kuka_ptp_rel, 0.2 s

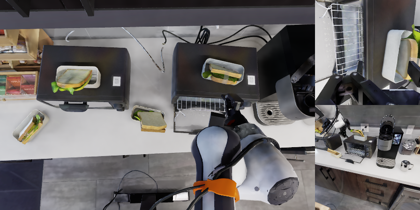R joints -6 -3 -16 -131 50 160 26, 592 -232 310, 65 4 -76, 76 -6 64, 73. Camera 452 9 963, 21 -3 -98, 0 -100 3

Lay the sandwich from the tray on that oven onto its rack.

PTP_REL {A1 -0.47, A2 3.77, A3 -0.42, A4 8.92, A5 -9.21, A6 -6.33, A7 11.88}
GRIP(74.3)
